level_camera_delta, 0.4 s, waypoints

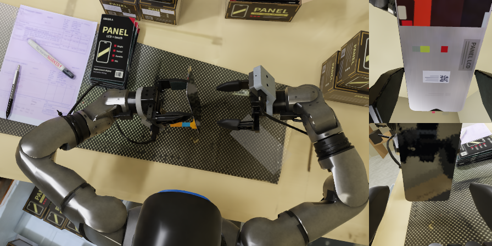R 75 747 158, -98 21 0, 8 38 92, 82. L 8 736 167, 98 -20 1, 7 38 92, 72. Camera 922, 0 99 16, 100 0 0

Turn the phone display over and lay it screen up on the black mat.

R498500499500498500500 L500497502500499499495
